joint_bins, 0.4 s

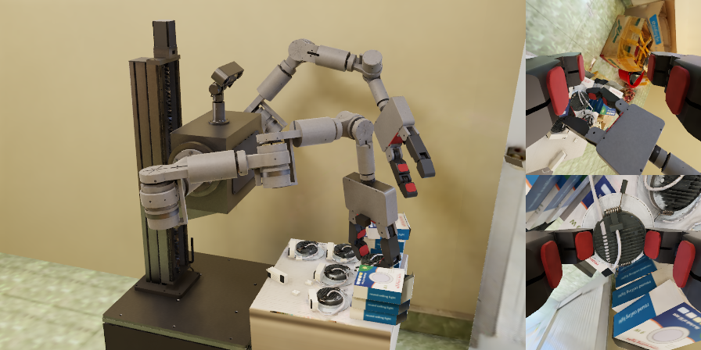R joints 6 115 165 22 109 -78 -8, 603 -25 77, 12 15 -98, -80 60 -1, 52. L joints 130 -84 -96 -60 142 54 -20, 699 123 298, 47 -61 -64, 34 -54 77, 106. Torso joints 231. Base. Camera 785 -1635 943, -31 89 -34, 95 32 0

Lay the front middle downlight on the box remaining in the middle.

110 128 128 128 113 141 133 100 136 132 126 112 119 111 149 255 160 128 128 128
